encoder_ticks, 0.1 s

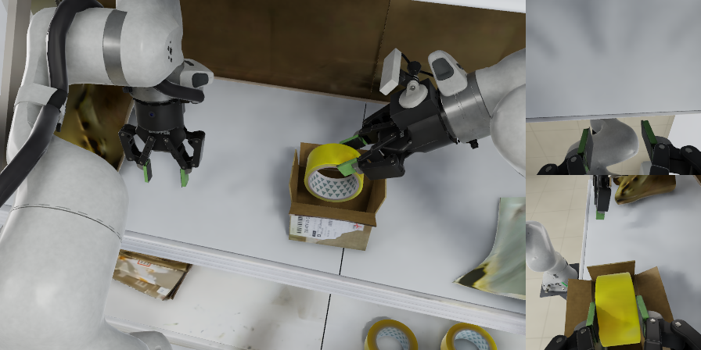R joints 47 -48 -21 -128 29 108 -63, 308 -57 607, 1 78 -63, 100 -1 1, 47. L joints 21 -35 -19 -113 -10 67 3, 290 247 521, -22 0 -98, 3 -100 -1, 61. Camera -235 -14 1143, 67 11 -74, 16 -99 0
2581,1505,1810,590,2381,3281,1334,47,2286,1649,1832,767,1931,2810,2080,61

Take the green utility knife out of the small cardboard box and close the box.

2596,1487,1789,596,2408,3284,1325,7,2286,1731,1795,840,1926,2780,2038,61
